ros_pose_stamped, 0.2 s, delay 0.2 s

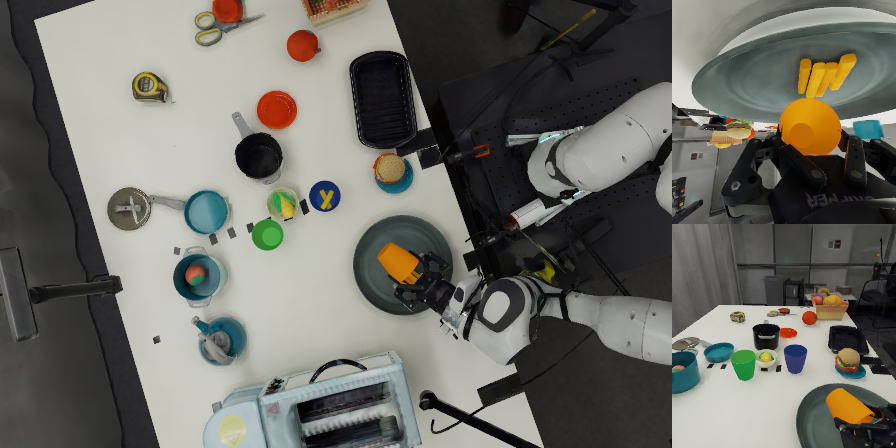R 432 99 64, 43 -73 -53, 86 50 1, 75. Camera 586 53 1369, -3 -8 -100, -95 32 0
pose: {position: {x: 0.4323, y: 0.0993, z: 0.0636}, orientation: {x: 0.437, y: 0.758, z: -0.239, w: 0.421}}
gripper: {position: 0.0746}

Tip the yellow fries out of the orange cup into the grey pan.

pose: {position: {x: 0.4296, y: 0.0708, z: 0.0960}, orientation: {x: 0.468, y: 0.812, z: -0.176, w: 0.301}}
gripper: {position: 0.0346}
